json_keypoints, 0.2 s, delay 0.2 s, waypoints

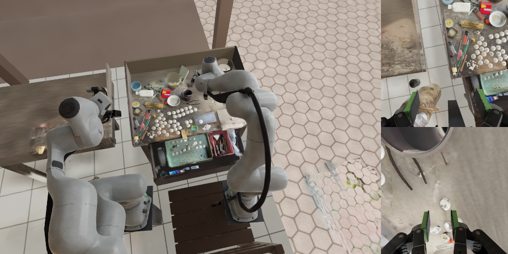R 678 -174 38, -1 0 -100, 96 -27 -1, 37. L 344 360 384, 46 0 -89, 0 -100 0, 88. Camera -196 -5 1238, 47 -3 -88, -7 -100 0
{"right": {"points": [679.3, -173.9, 158.0, 650.5, -165.9, 38.4, 704.9, -181.3, 37.6]}, "left": {"points": [288.8, 359.6, 490.9, 343.8, 305.9, 384.3, 343.6, 413.5, 384.2]}}

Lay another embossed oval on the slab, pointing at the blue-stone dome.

{"right": {"points": [685.5, -176.5, 147.7, 658.3, -169.6, 27.7, 712.4, -184.3, 27.7]}}
